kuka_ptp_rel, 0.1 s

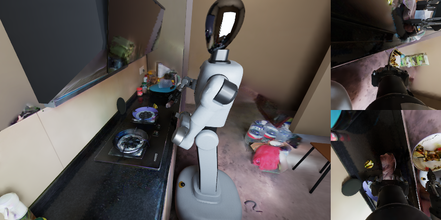R joints -101 59 70 116 152 -2 73, 314 -455 70, 51 16 -85, -84 33 -44, 46. L joints 43 -91 62 -77 -99 9 -23, 142 -398 -52, 0 -81 -58, -31 -55 77, 4. Camera 147 849 728, 14 -87 -48, -99 -16 0

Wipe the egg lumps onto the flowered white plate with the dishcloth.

R: PTP_REL {A1 5.33, A2 -1.29, A3 -3.60, A4 -2.76, A5 -1.25, A6 1.77, A7 0.96}
R: GRIP(1.0)
L: GRIP(0.0)
